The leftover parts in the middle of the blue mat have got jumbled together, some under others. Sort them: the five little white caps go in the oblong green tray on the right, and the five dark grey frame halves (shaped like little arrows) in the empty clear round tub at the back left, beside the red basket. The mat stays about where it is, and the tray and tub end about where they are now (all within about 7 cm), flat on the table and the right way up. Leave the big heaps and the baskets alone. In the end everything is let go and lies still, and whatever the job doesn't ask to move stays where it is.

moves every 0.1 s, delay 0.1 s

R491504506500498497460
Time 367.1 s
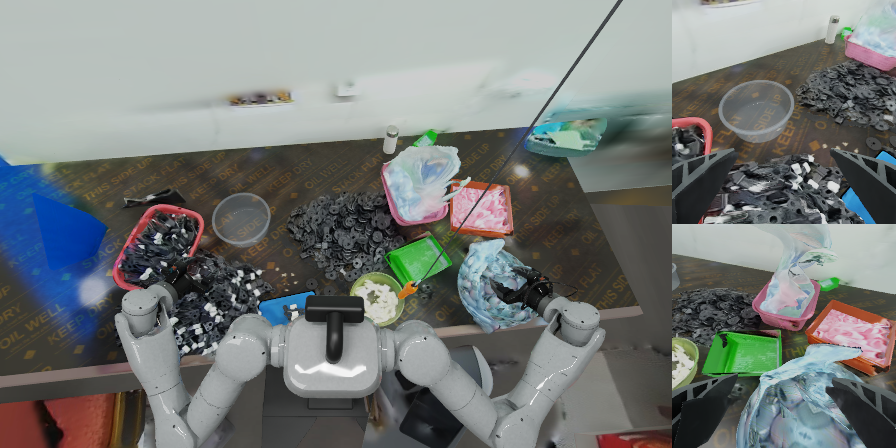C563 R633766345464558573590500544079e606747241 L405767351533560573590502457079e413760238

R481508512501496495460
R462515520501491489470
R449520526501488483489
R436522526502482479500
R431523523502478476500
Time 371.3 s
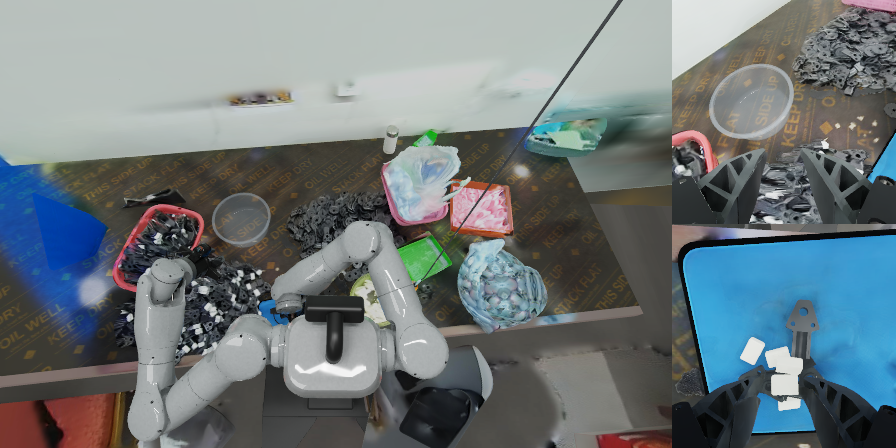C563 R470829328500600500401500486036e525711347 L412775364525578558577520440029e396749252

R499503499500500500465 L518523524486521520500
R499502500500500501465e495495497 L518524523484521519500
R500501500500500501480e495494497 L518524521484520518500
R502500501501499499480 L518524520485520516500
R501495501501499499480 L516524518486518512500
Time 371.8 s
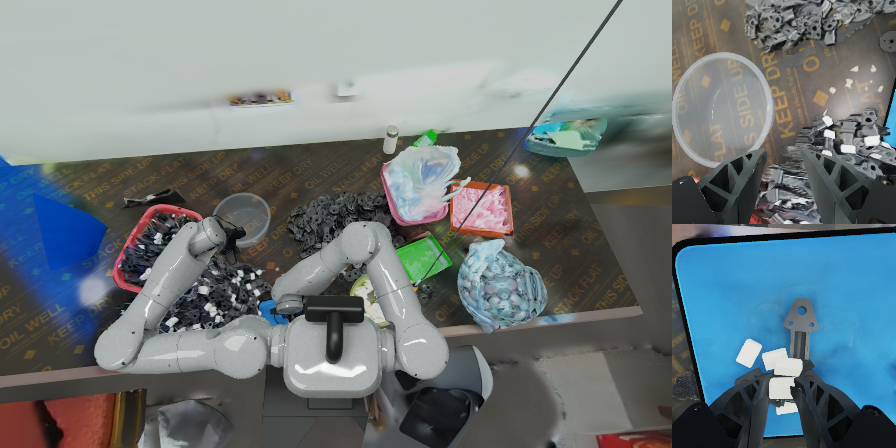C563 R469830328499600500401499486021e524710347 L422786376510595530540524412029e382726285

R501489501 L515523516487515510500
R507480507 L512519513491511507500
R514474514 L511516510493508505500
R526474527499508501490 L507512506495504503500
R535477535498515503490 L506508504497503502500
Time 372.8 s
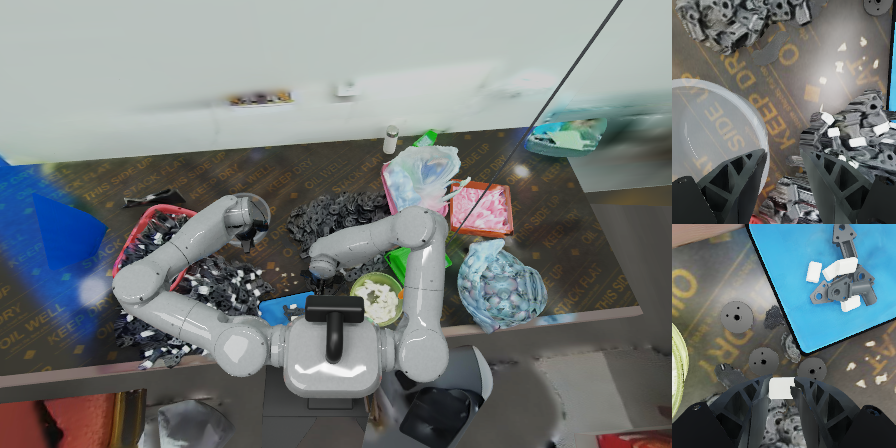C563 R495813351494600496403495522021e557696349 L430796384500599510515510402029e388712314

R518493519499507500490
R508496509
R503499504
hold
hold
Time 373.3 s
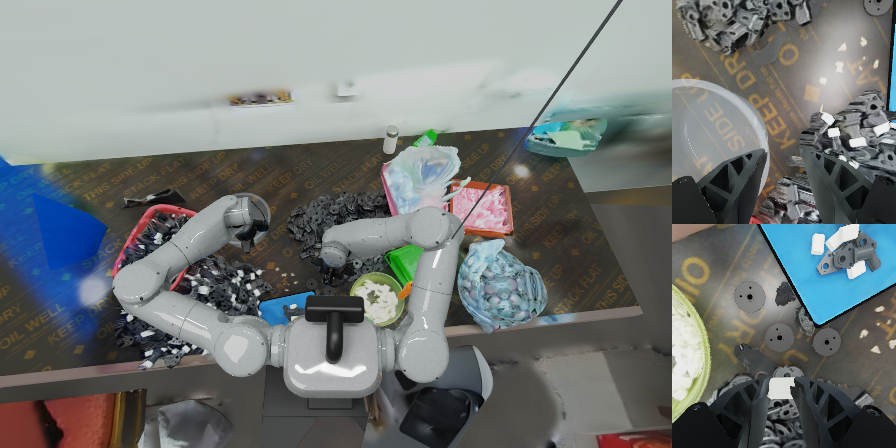C563 R502810357493600495405495531021e566694347 L430797384500599510515510402029e388713313

R509498503 L503501495
R518497506501500500490 L506502490
R536494513502502499490 L512505480
R548492516503503498490 L516506473499501500500
R560491519504505497490 L523511463498503500500
R565491517504506497490 L527514459498504500500
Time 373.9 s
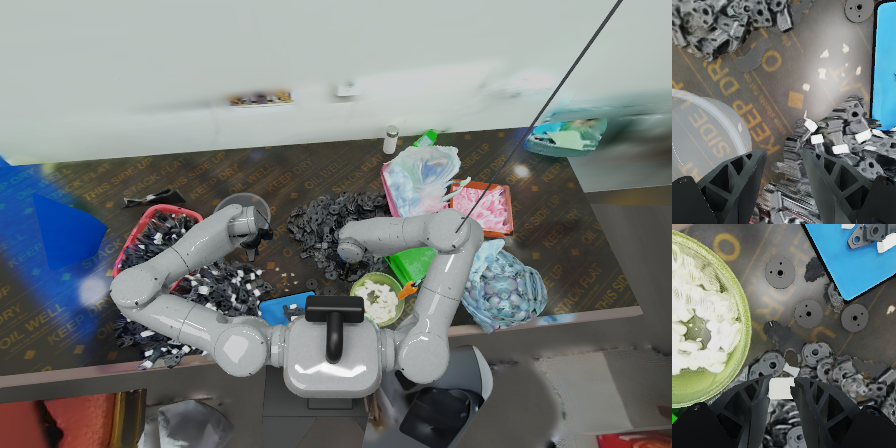C563 R518808362495600498406496533021e576691342 L436799376500600510514510402029e387714311

R568494516505506496490e548498473 L530518455496505500500
R568497515505506496490e547503471 L530519456496505500500
R566503511503506498490 L529521456496505500500
R567507511503506498490 L529523456496505500500
R565518509503505498490 L526526457496505500500
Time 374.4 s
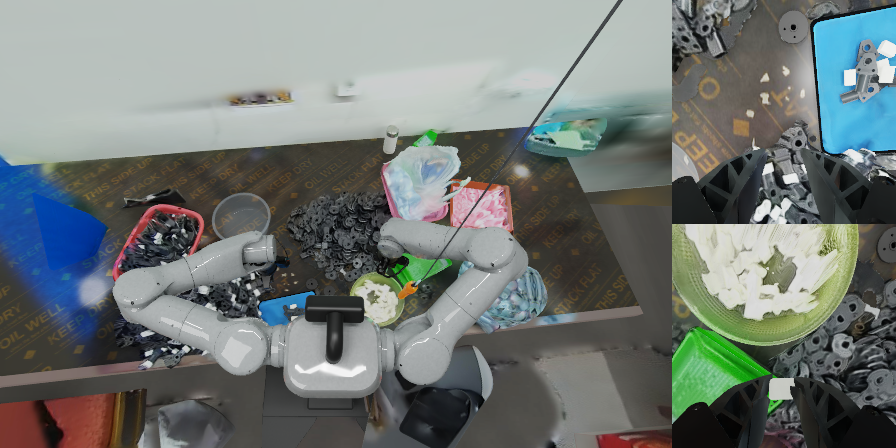C563 R552807369501600506409499541021e597691329 L450808354501600505508505400029e387717312

R562527507502503499490 L519525461497505502500
R548536502e520525492 L517525464497504501500
R536542501e512528501 L514524467498504500500
R520541498 L511521472
R511537497 L508518476e510507516
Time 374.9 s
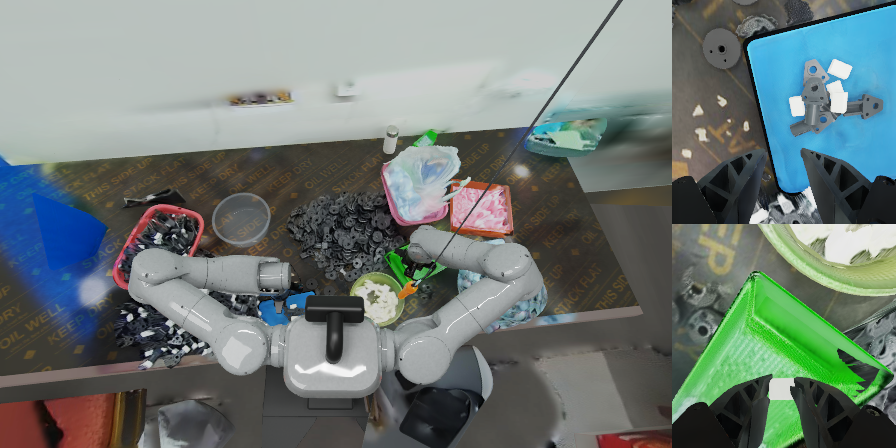C563 R577823373503600509410498544021e608700323 L460821338501600502502502400029e393714323

R505527498 L505512484e510501515
R501518499 L502508488
R500508500 L501504494
R499503501 L501501496e503499504
R499500502
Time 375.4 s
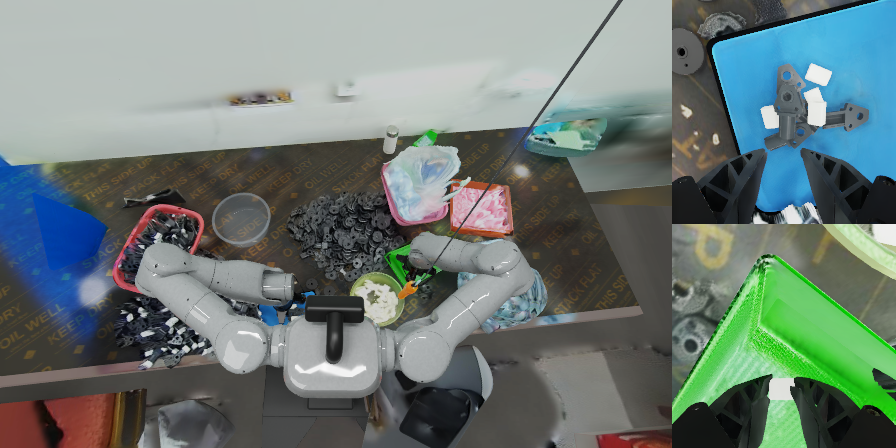C563 R579833371503600508410499544021e606706327 L461826331501600500501500400029e396716328

hold
hold
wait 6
R500500500500500500514 L505505500
R500500500500500500511 L509510501
R500490500500500500508 L508511501e516501520
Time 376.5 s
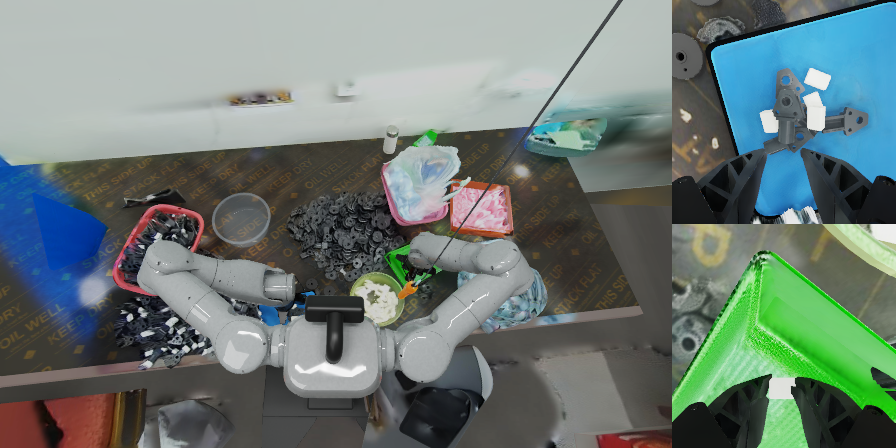C563 R579833372503600508410499544026e607705327 L463827332501600501501501400029e397716330

R500480500 L506509501e518495520
R495462501 L501508502
R490448503 L499508501
R483448508 L499508500e512495511
R479455509 L499507500e516490513
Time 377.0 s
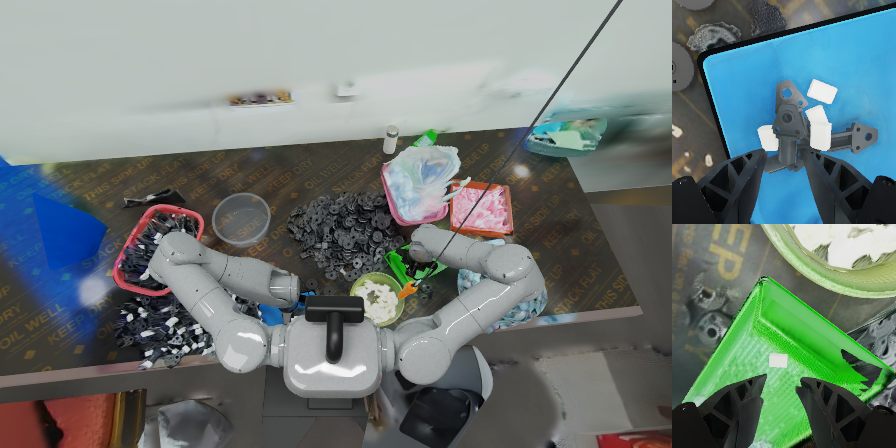C563 R576817372503600507410500545031e608698322 L465831331501600500501500400029e403716336

R481470507 L497503502500500502472
R486481506e498496499 L498501501500500501472
R493492502e501501499 L499500502500500500484
R496498500 L499500502500500500484e507493505
R500501498 L499495502500500500484e509485505
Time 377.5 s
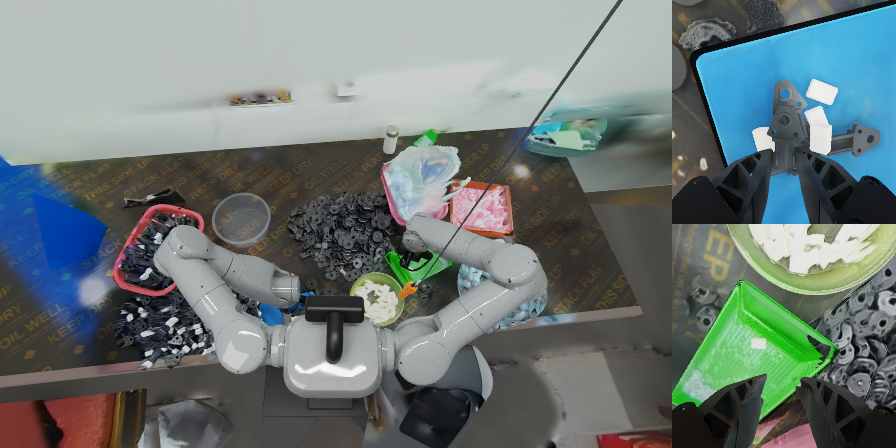C563 R569805375503600509410499544031e607693320 L465832331501600500501500400016e407712339

L498489503
L495478508
L492470514e499461486
L485467533501499498490e497453477
L478467545502500497490
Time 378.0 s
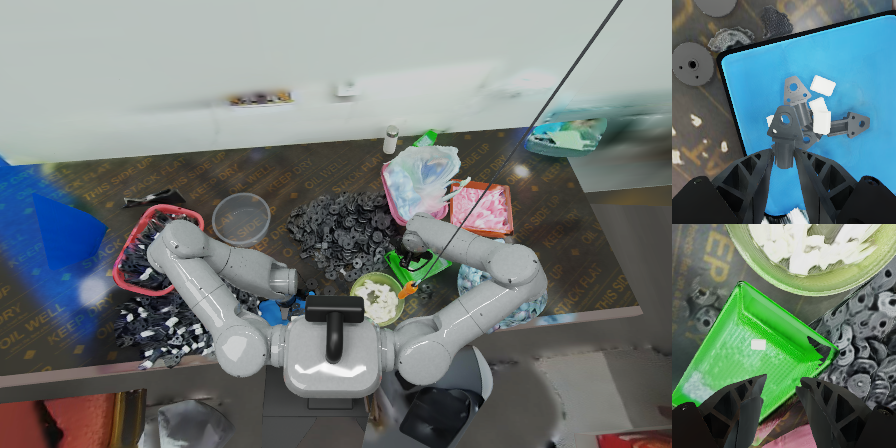C563 R569805375503600509410499544031e607694320 L463823335502600498500498400016e408701336

L475472552503498497490
L476477549502498497490
L482484537
L487489525
L494495511e496501495
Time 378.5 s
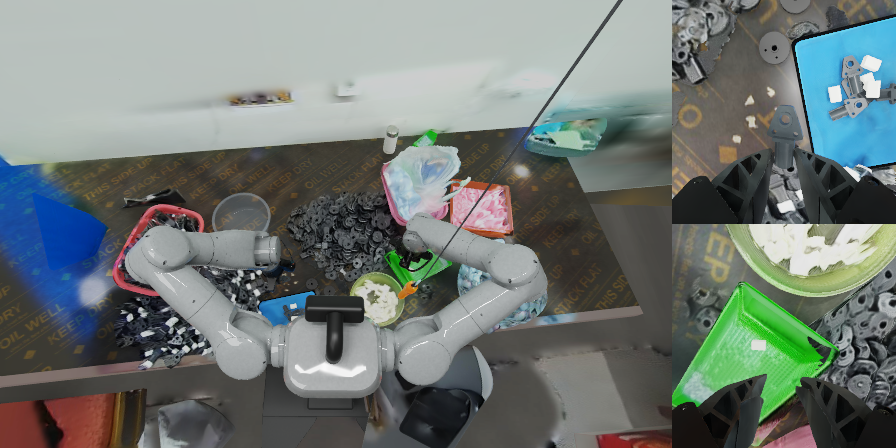C563 R569805375503600508410499544031e607694320 L454811355506600500501500400016e406687326

L497499505e496503497
hold
hold
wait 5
R491499495 L496496508
R482498491 L492492516
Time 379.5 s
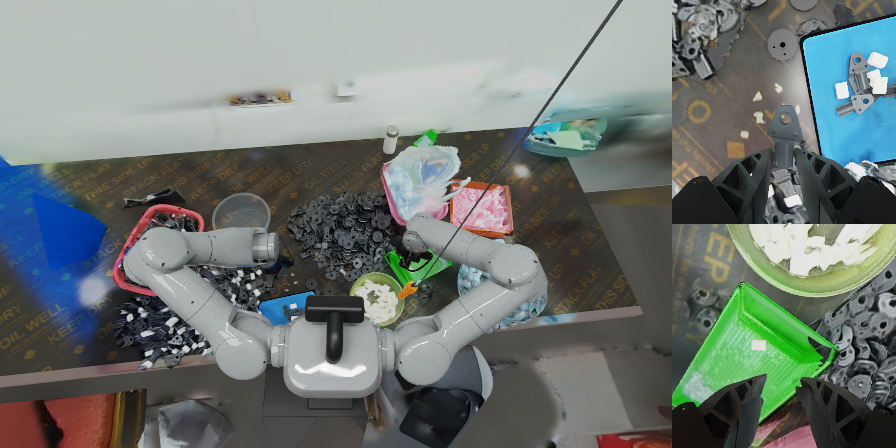C563 R569806374503600508410499544031e607693321 L453810357506600500501500400016e405687325

R463496483500498500500 L483484534502500501490
R451496477499495500500 L476479545503500502490
R440498471498491500500 L470476557504499503490
R436500469499490500500 L467476560504499504490
R434504467498488500500e464504533 L464481563504500504490e507505512
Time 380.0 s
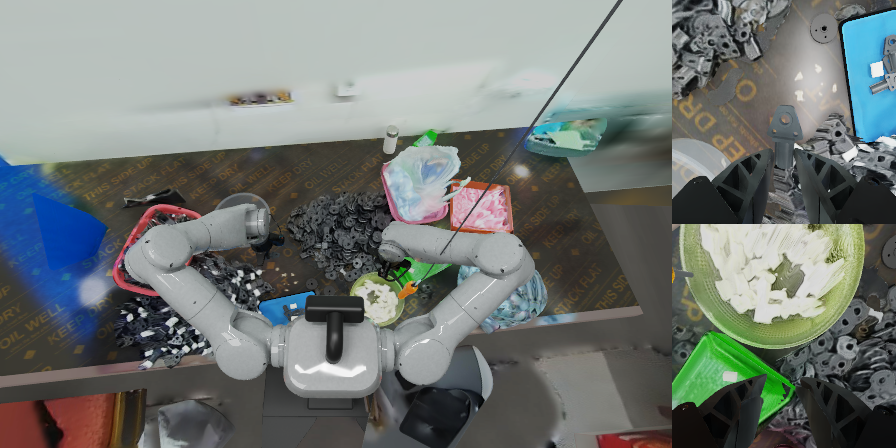C563 R547804364503600507408500539031e598691328 L443802377504600502501502400016e408685326

R434506467497487500500e459509534 L464486562504500504490e506512517
R433508466497487501500 L464500560504499503490
R433510467498487501500 L464510559503499503490
R434513467498487501500 L468532547
R434514467497487501500 L473548539501500502490
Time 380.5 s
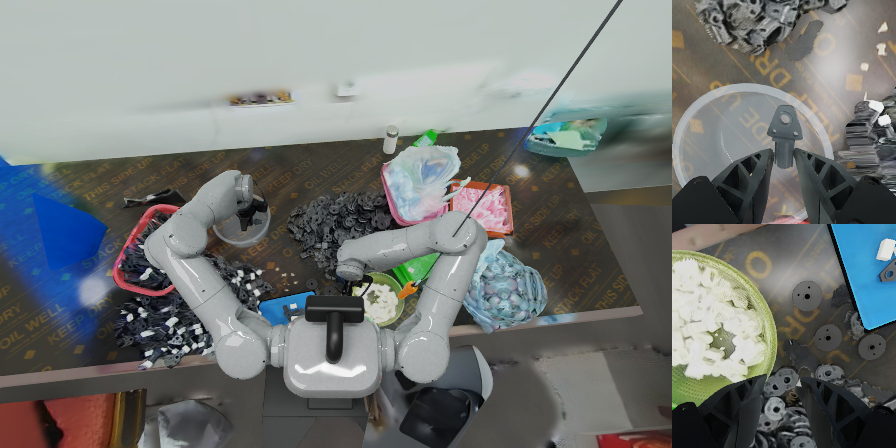C563 R515808349502600504402501518031e575695344 L426800407499600508501508400016e413693336

R435517467497488501500 L483557522
R436519468498489501500 L490556513
R439522467498491501500 L497547506
R442523468499493501500e433519495 L499540502
R454523473499496500500e442514490 L501527502
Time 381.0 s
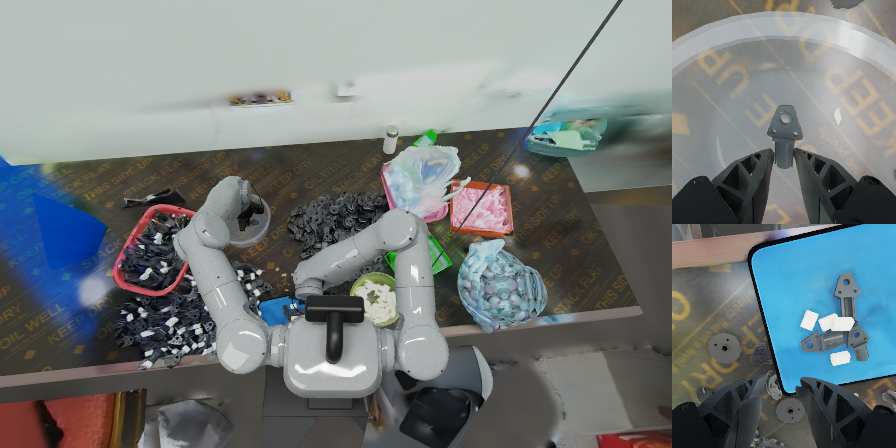C563 R483817334500600500400500500031e545706351 L419825417497600508501508400016e419712347

R464522480 L502519501
R477517487 L503508502
R485512489 L503503501
R493507495e488499495 L503500502
R497503497e492495496 L503500502
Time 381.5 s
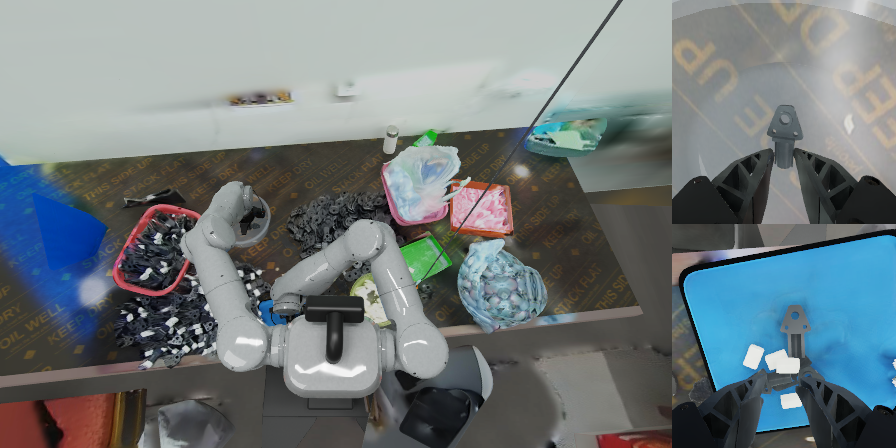C563 R470826326500600500400500497031e527712348 L418832417497600508501508400016e421718348

R499500502 L503500502
L503500501
L503500501
L503500501
L503499501
L503499501
L502500501
L502500501
L502499501
L502499501
L502500501
L502500501
L502499501
L502499501
L502500501
L502500501
L502499501
L502499501
L502500501
L502500501
L502499501
L502499501
L502500501
R500505498 L502500501500500500514
R500509495500499500500 L502499501500500500512
R501511495 L503492500501500500510
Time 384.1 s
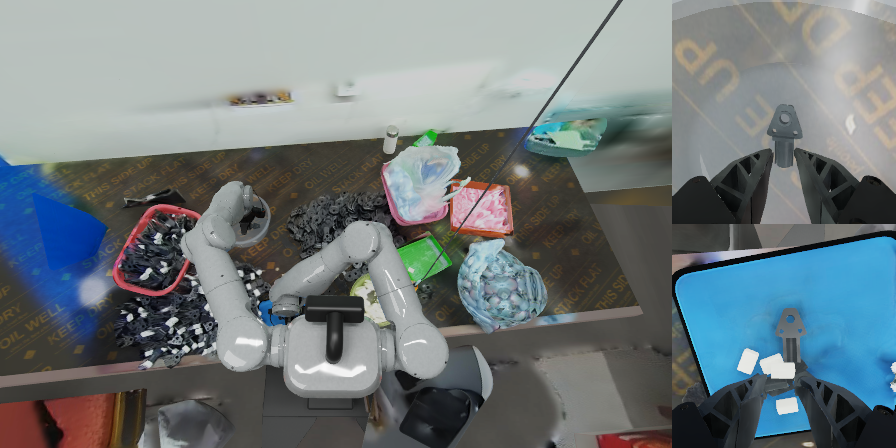C563 R469827325500600500400500497031e524711347 L418832417497600508501508400022e421717348

R500509496 L503484500
R500509498e493499496 L502468499503500500500
R501509499e492498496 L501456496505500501500
R502507502 L505450491506501501500e486451478
R501505501 L508451485506501501500e485453473
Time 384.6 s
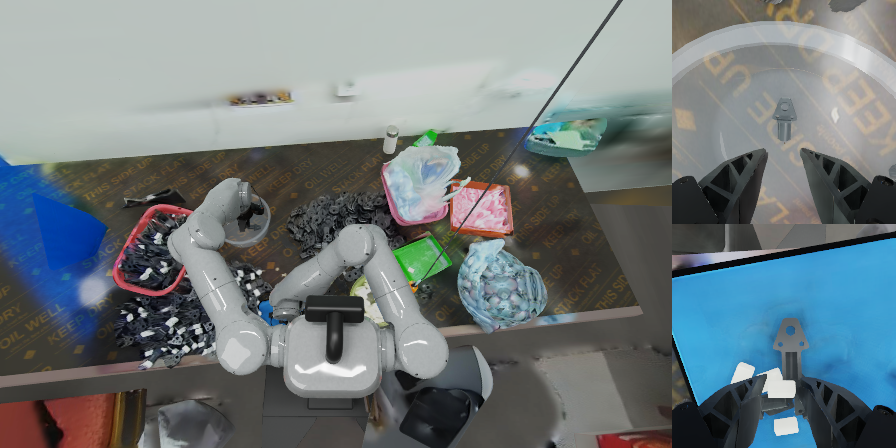C563 R469831324500600500400500496031e521713346 L419819415496599513501513401027e416706344

R500503499500500500469 L509461479505500501500
R501502499500500500469 L510470477504500501500
R501501500500500500480 L509482481
R501501500500500500480 L506489487502501500500
R501495501500500500480 L502496494
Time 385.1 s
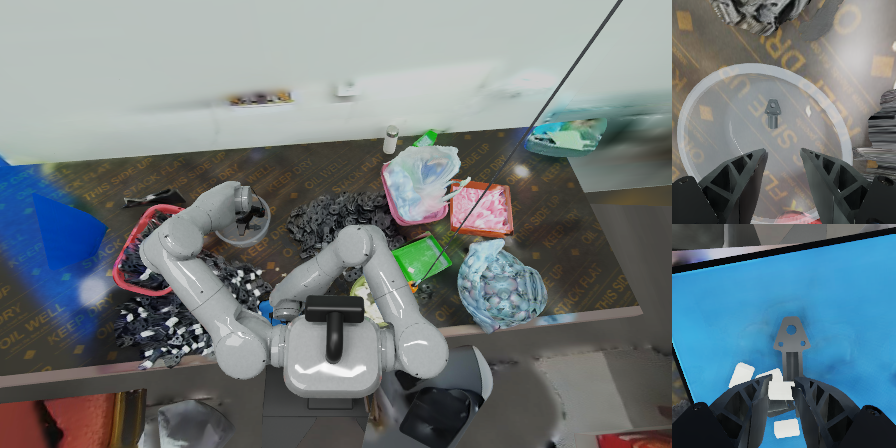C563 R469832324500600500400500496021e521712346 L423804406494598519501519402027e410691333

R502489501 L501498498
R509478509
R516472517e522472505
R528471531499506501490
R537472541499512502490
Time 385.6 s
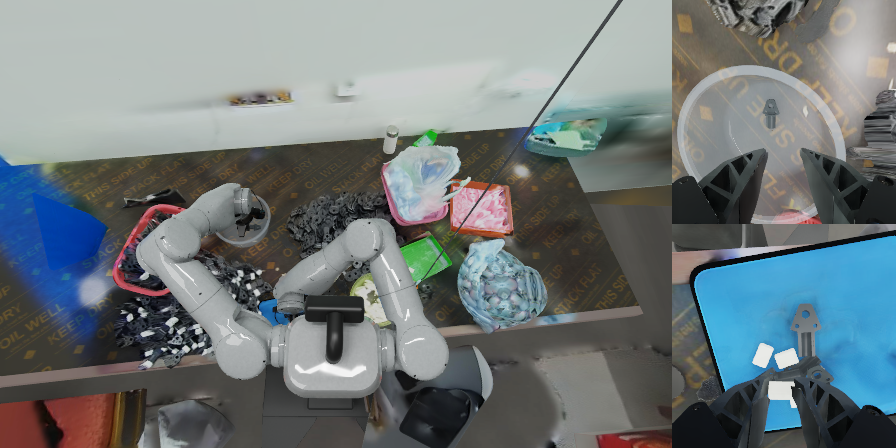C563 R474824328500600499400500498021e529706347 L423803405494598520501520402027e409690332

R543476548498517503490
R546480549497520503490
R544483546498518503490
R540485542498515502490
R530489529498510501490
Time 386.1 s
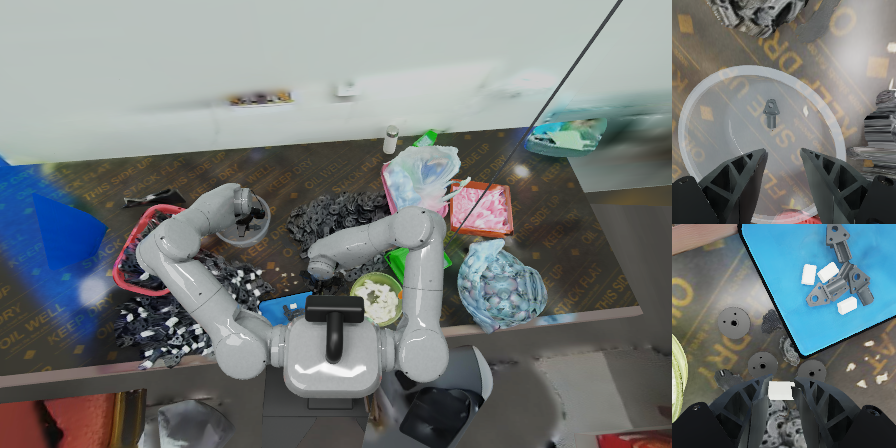C563 R495813350494600495403495526021e556696349 L423803405494598520501520402027e409690331

R521493522500506501490
R510497510
R504499504
hold
hold
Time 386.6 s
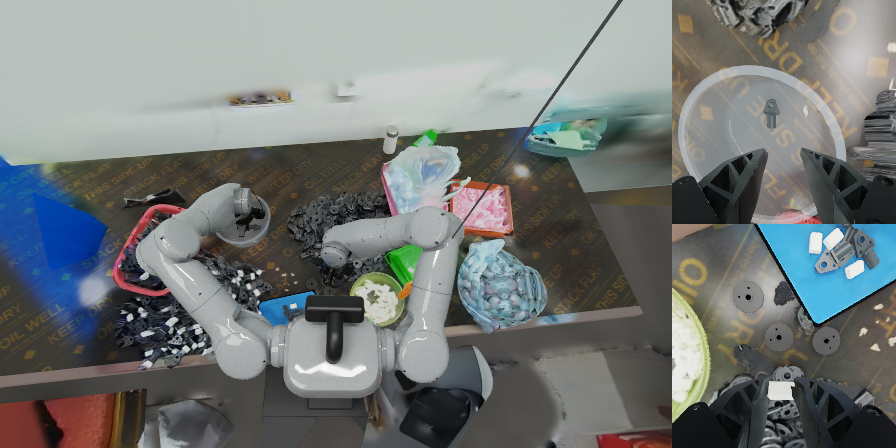C563 R502810357492600495406494533021e565694347 L423803405494598520501520402027e409689331

R509498504 L505500491
R517497507500501499490 L509499483
R535494514501503498490 L519500466497508501500
R548492519503503497490 L527500454495516502500
R559492523504504497490 L533502443492525502500
R563492523504505497490 L535504440491532502500e499489488
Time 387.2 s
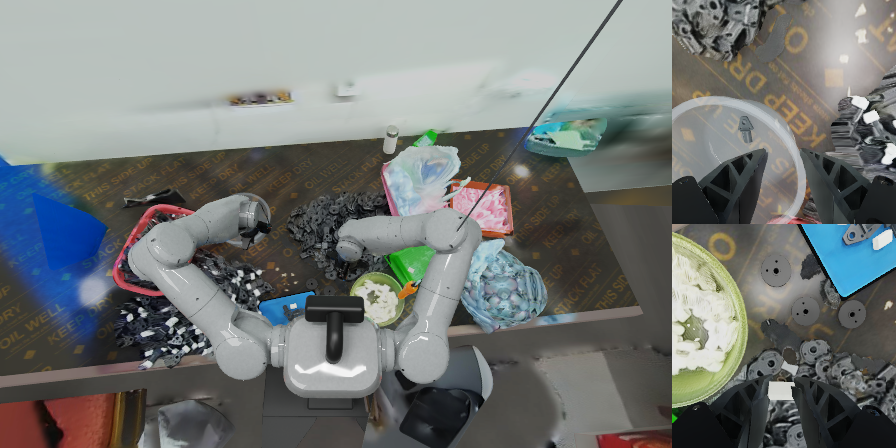C563 R517808363495600498406496535021e575691343 L431803390495598517484516403027e408685327

R567495522505506496490e545498477 L536508437490537502500e501492493
R567497520505505496490e544503476 L538510437489539501500
R566504516503505498490 L535513437488540500500
R566508516503505498490 L534515438489541499500
R564519514503505498490 L534519438490539498500e508508516
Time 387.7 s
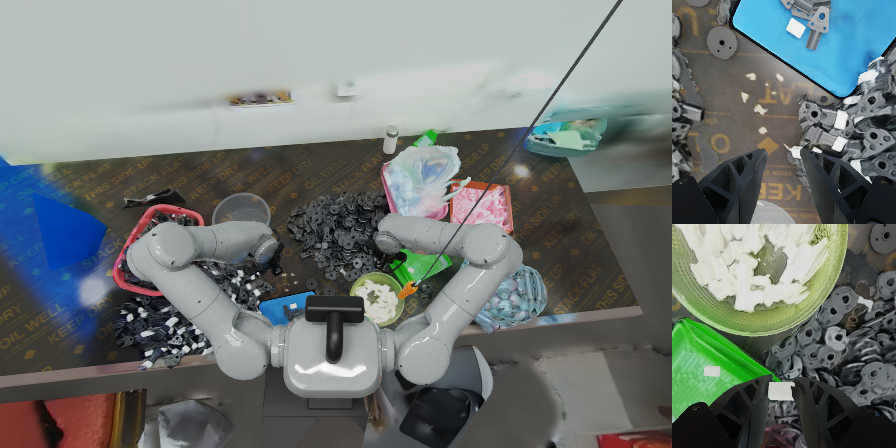C563 R551807374501600506409498541021e594690332 L449808359499600502424500435027e411681326

R561527512502503499490 L534522437490537497500e509514522
R548537506 L532525439491531496500
R535543503e511529505 L530527442492527496500
R520542498e505529509 L522526452494517497500
R510537497 L516523461496508498500e511530524
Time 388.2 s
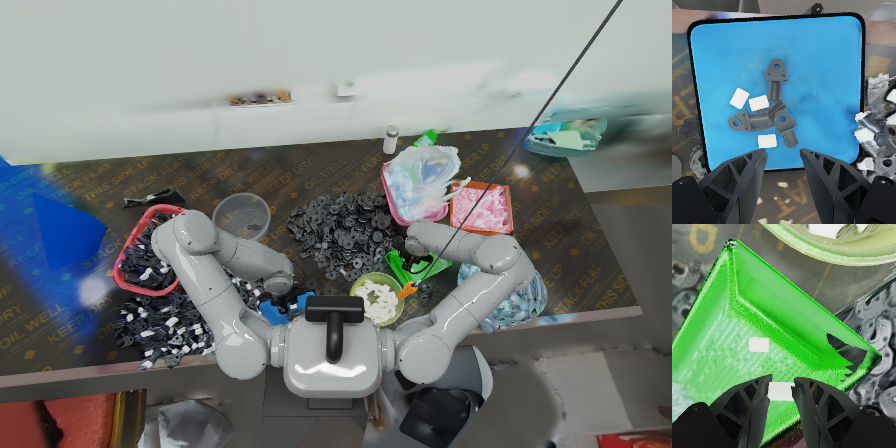C563 R575823379503600509410498543021e603699328 L463819330501599489401500487027e419687337

R503526499 L510518473498503500500e506525517
R501518499 L506513480
R499509500 L503507491
R499503500 L501502496
hold
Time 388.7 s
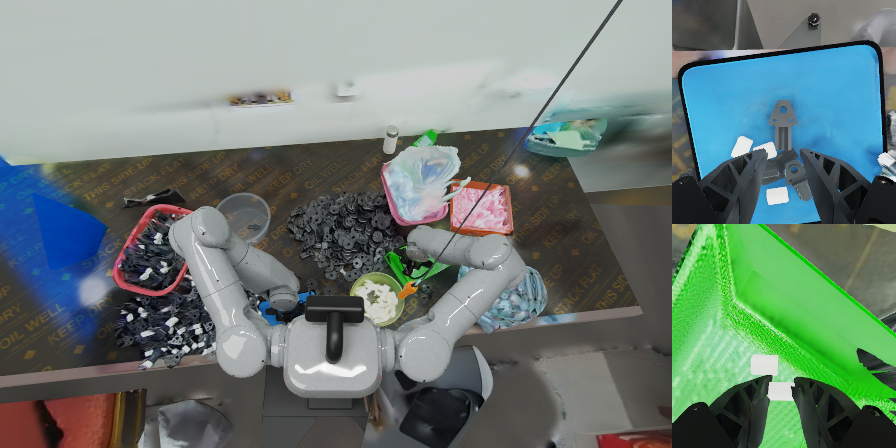C563 R577833378503600508410499544021e602706332 L467826321501599486400500491027e423697344

hold
R499500501500500500514 L501507497
R499500501500500500511 L502514494
R499491500500500500508 L501517492
R499481500 L501516493
R496462499 L500513496
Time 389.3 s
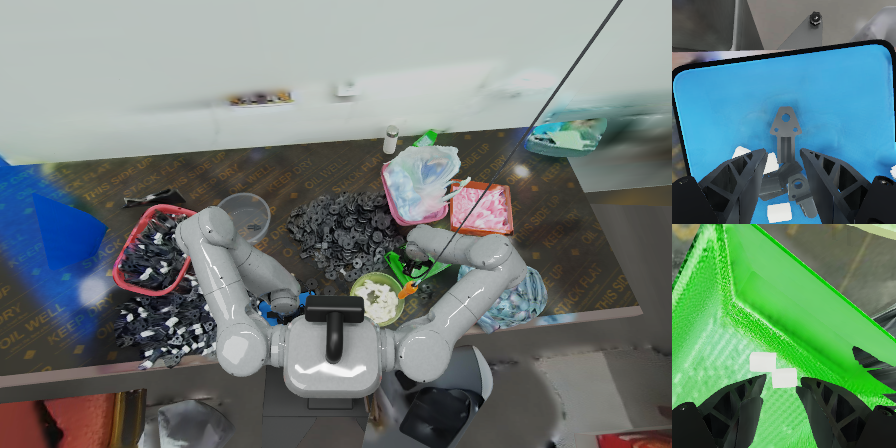C563 R576830378503600508410499544031e603704331 L468831319501599487400500492027e424701347

R494449497 L500511499
R487449497 L499509500
R484455495 L499507500
R485469494 L499504500500500500472
R488480497 L500502500500500500472
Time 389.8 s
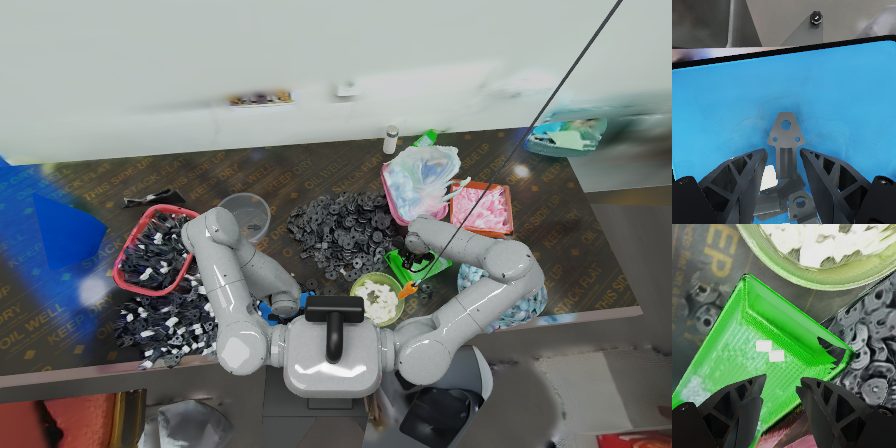C563 R572809375503600508410499544031e606694322 L468835318501599486400500492021e426705349

R494491498 L500501500500500500485e506498502
R498497500 L500501500500500500486e506497502
L498495502500500500486
L498490503
L496479509
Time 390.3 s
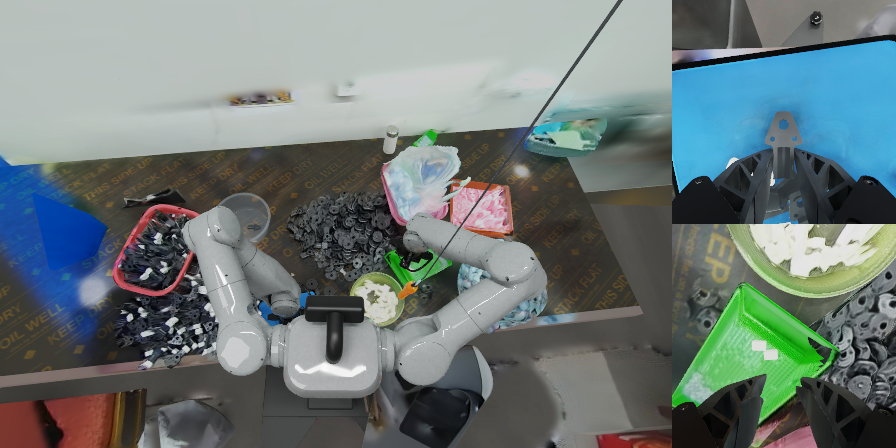C563 R569806375503600508410499544031e606691321 L468834318502599486400501492015e426703348

L494472516
L490468534503488501490
L486468545504477502490
L483471556505469501490
L482474562505463501490
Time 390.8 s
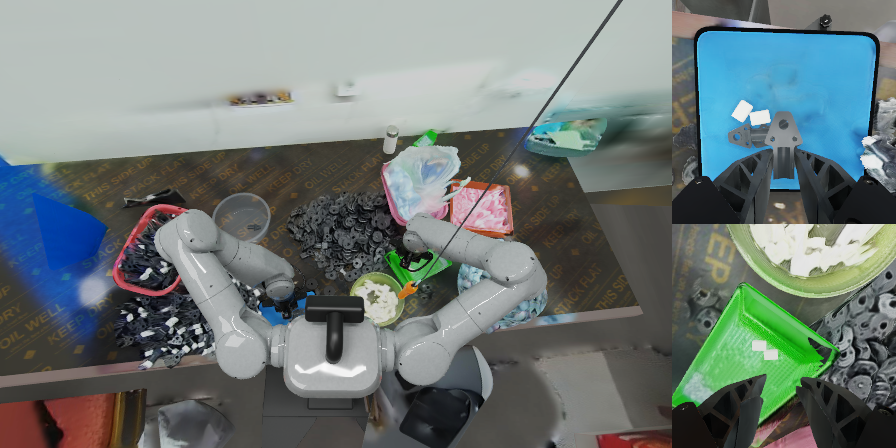C563 R569806375503600508410499544031e606691321 L464820331503599488405499470015e417690337

L482479558504467500490e470501473
L484482553504473500490e476506480
L489487537503482499490
L493491527502491499490
L497496512500496500490
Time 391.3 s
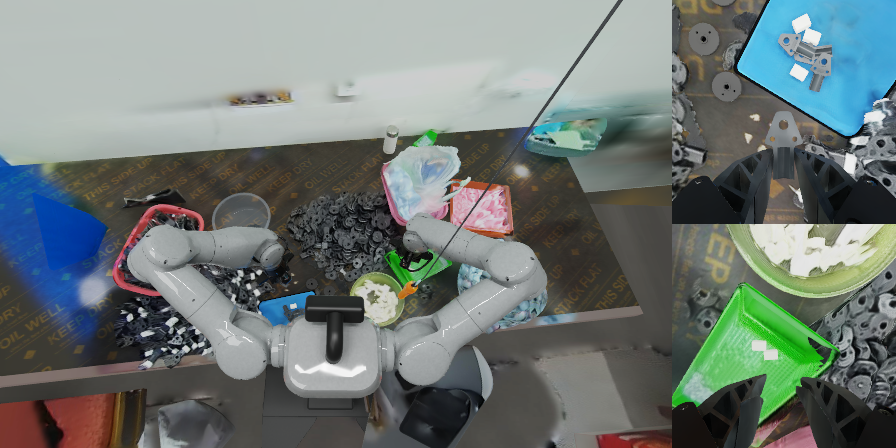C563 R569806375503600508410499544031e606691321 L457811355507600495428502430015e405689327

L499499505
hold
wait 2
R490499495500500500506 L494496507
R481498489500501500506 L489492514
R463497477499510501500 L479485531501496500490
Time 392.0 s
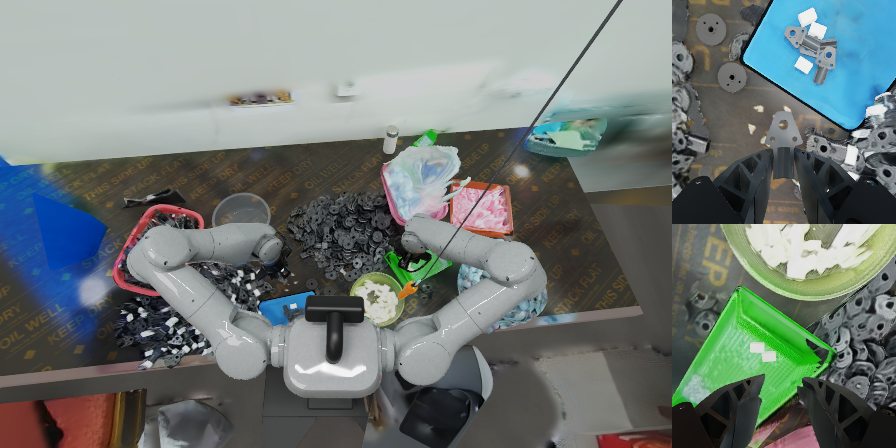C563 R567805373503600508411499545035e605691322 L455810358507600495429502429015e405689327

R450497469499519502500 L471479541502494500490
R439500462499528503500 L463476552503492500490
R436503460498535503500 L459476554503491500490
R434507459498539503500 L455481556503490500490e495510502
R434510459498543503500e482555538 L454486555503490500490e497515508
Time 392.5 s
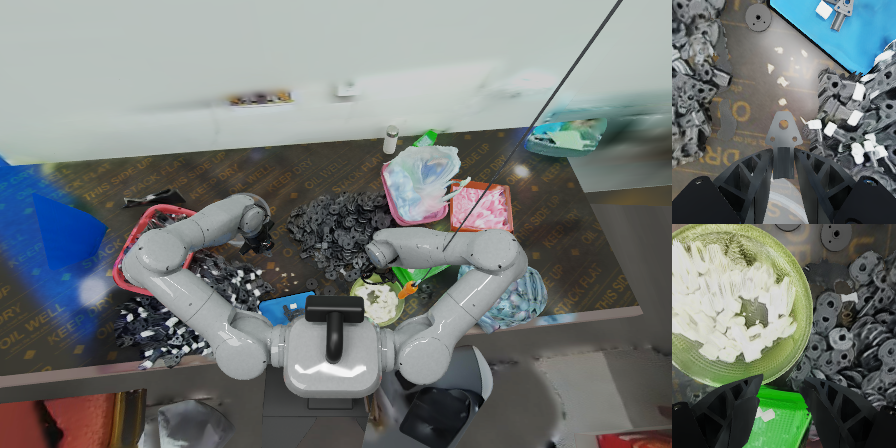C563 R540804358503600507446496584037e597693331 L439799380507600498437503422015e404689325

R433513457497545504500e456529540 L454501553502491499490
R431516455496547504500e439517538 L453511551502492500490
R430519455498555500500e409497537 L459533540501494501490
R423525448497566497500e385494535 L467549532500496500490
R419534442497571494500e367500530 L478557518
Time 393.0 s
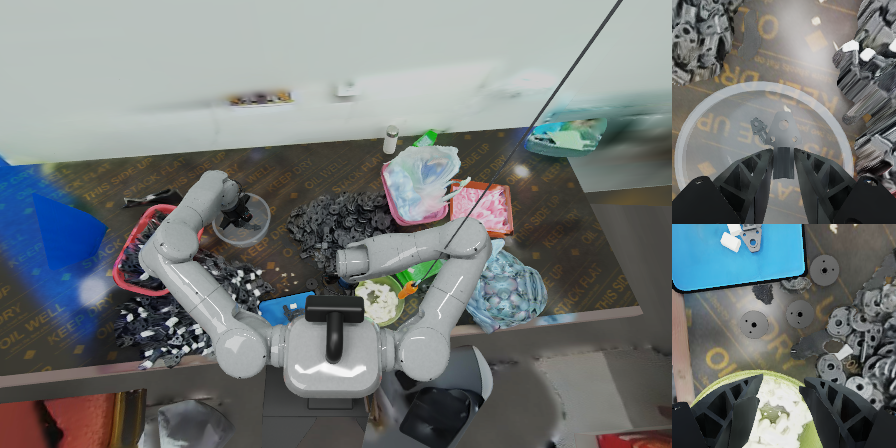C563 R512808344492600501495499600037e582703344 L418805405508600503447507415015e407700334

R420542439497575489500e356512523 L485556511
R433547442498567484500e359519513 L493547504
R446550444499556481500e368526503 L496539501
R464545452500539482500e393525495 L499527501
R477535462501522487500e423522491 L500519500
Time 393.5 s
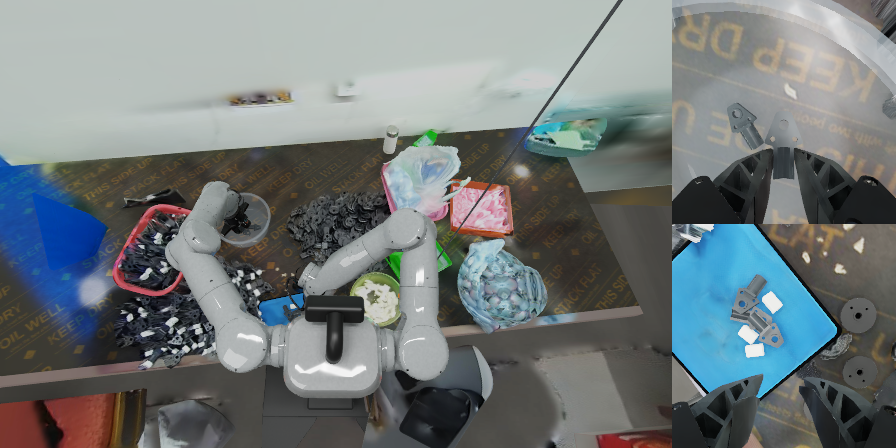C563 R484820329492600499555505584037e550706352 L413829410508600502449506414015e413717344

R490517482501504495500 L500509500
R499505500 L500503500
R501501502
hold
hold
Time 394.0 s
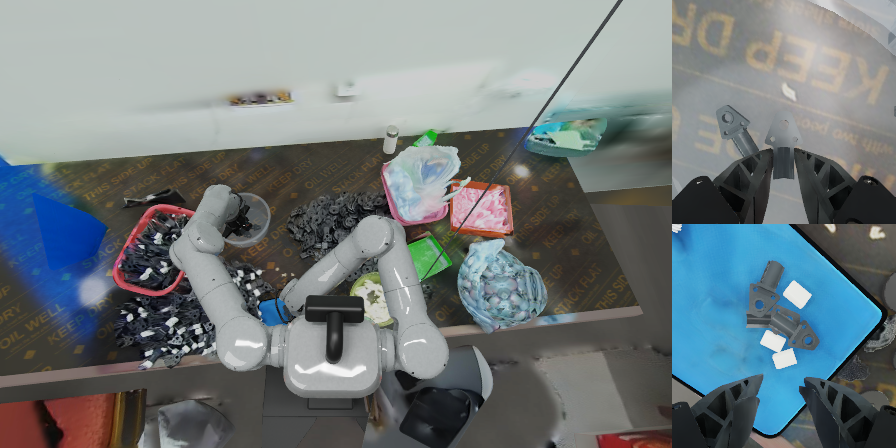C563 R480826322500600500564500577037e533711350 L413832409508600502449506414015e414719344

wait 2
R498508502 L500500501501500500514
R496514504 L500500500501500500513
R496517504 L500492499500500501511
R496517503 L498484500501500502500
R498514501e490504497 L500468500504500503500
R500510499e491501497 L502457498507499505500e490454484
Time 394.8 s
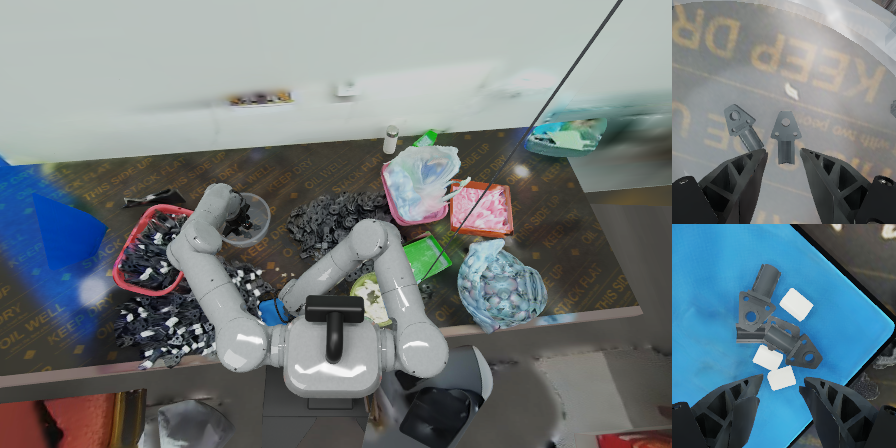C563 R478833324500600500564500577037e530715350 L413828410506600504448506415027e412715343

R500507502 L510451497509499506500e490450479
R499506502 L514451492509500507500
R499504500500500500464 L519460490507501504500
R500502500500500500464 L522469490505501503500
R500501500500500501477 L516481491503500502500
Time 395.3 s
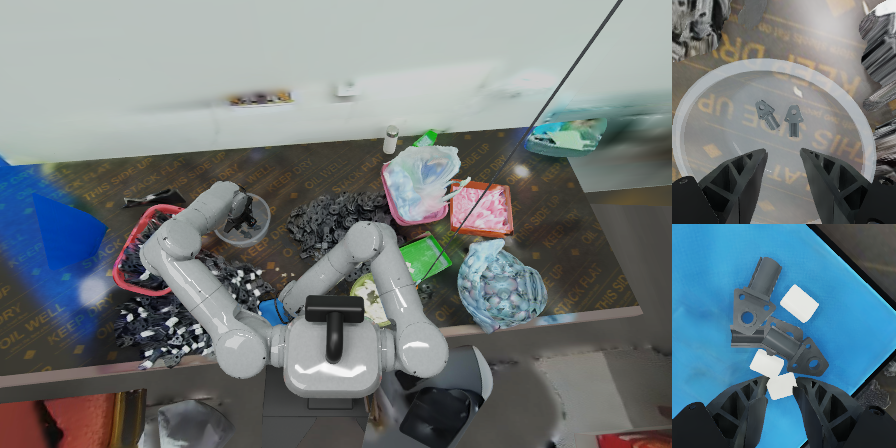C563 R478835324500600500564500577024e528715349 L419807407496598518448513416028e408696334

R500501500500500501477 L512489492
R500495501500500500477 L504496495
R501489501 L501499497
R504478508 L499500498
R509471515
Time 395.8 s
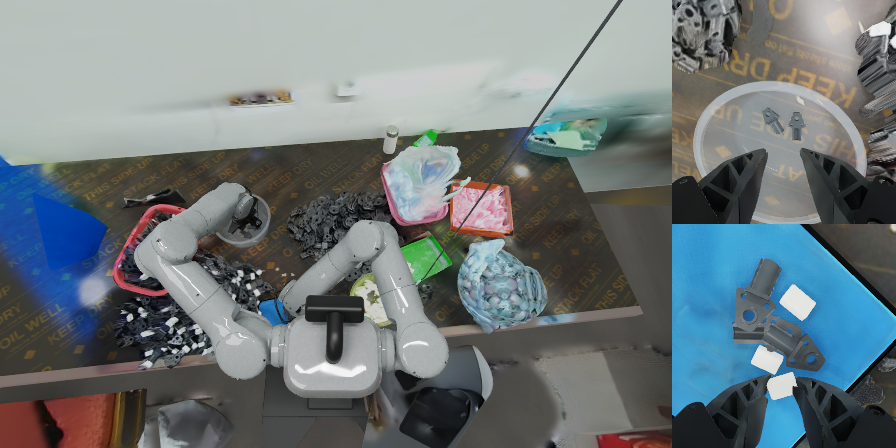C563 R479833324501600500564500577024e530713349 L423803405495598520447514416028e407692331

R517467530500491502490
R524466539499483503490
R530469549499477504490
R534473553499473505490e551473497
R534479549500478504490e544478494
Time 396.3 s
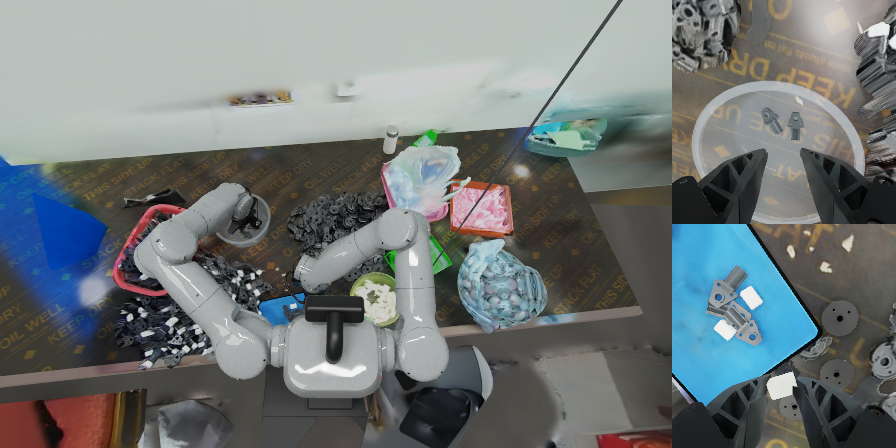C563 R490817340496600496537505593024e548700350 L423803405495598520447514416028e407692331

R532481545501482502490
R522487532500489502490
R514492523500495501490
R507496510e499490496
R502498505e496491497
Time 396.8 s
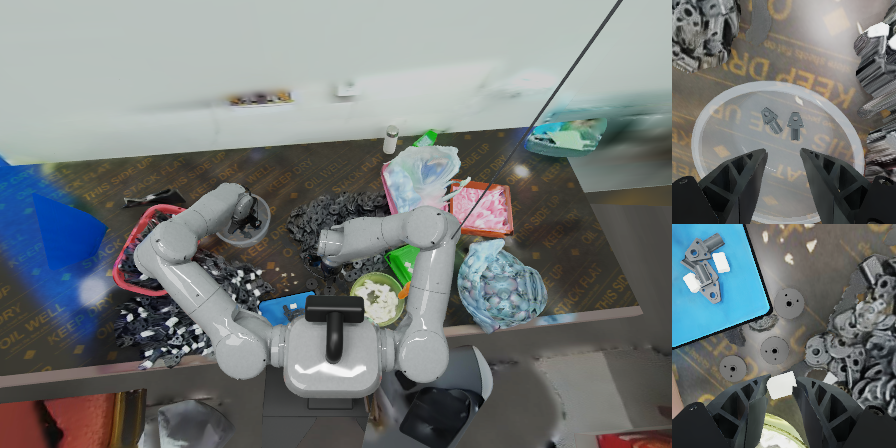C563 R502811356493600494512506599024e562694348 L423803405495598520448514416028e407691331

R501499502
hold
hold
R509498504 L505499493500500501509
R519497507 L511499486500500501509
R539494514502498499490 L523499471499496499506
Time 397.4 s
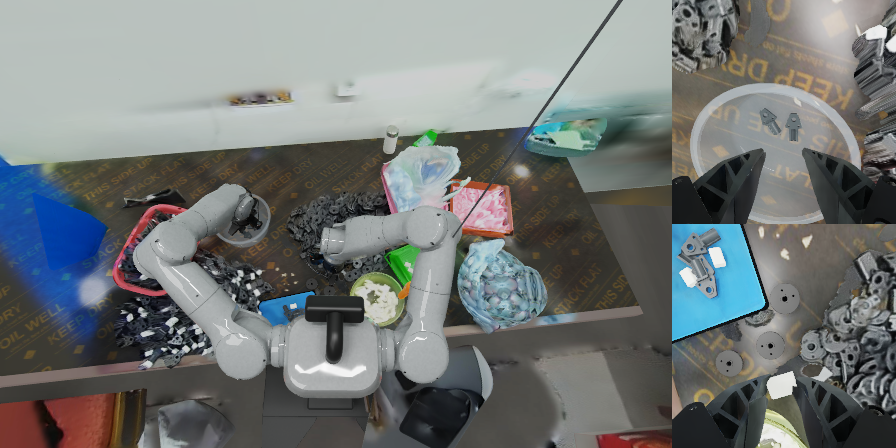C563 R504810358493600495511506599024e563691346 L424803403494598520448514416033e407691330

R554492518504497498490e531482483 L531500460499491497500
R565491520505496498490 L540502451497487495500
R570491519505495497490 L544504447497484495500
R572494518504496496490 L546507447497481495500e488512494
R572496517504495497490 L547510447496479494500e487521499
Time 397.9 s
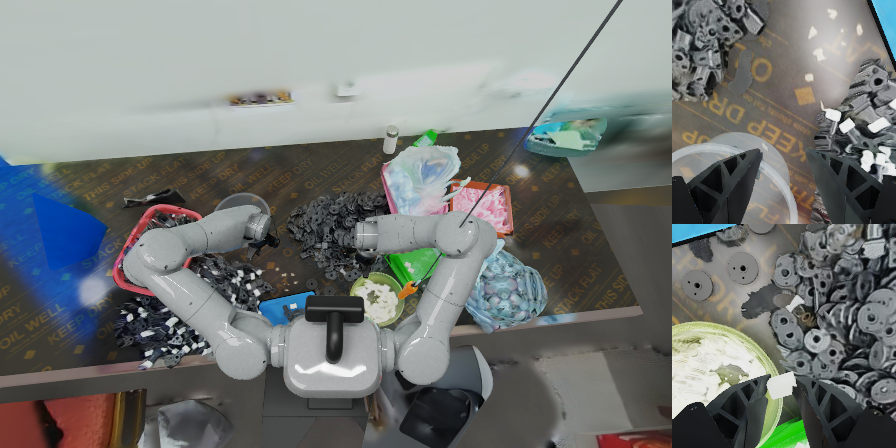C563 R534807366498600501502499600024e579684337 L440804380495599515472513405037e403690325

R573501515504495497490e538499476 L547514446495479494500
R574506512504497497490e538504477 L545516446494479495500
R569516509503499499490 L544520446494480496500
R568523509502500499490 L544523447495481496500
R556534506 L540525448495484497500
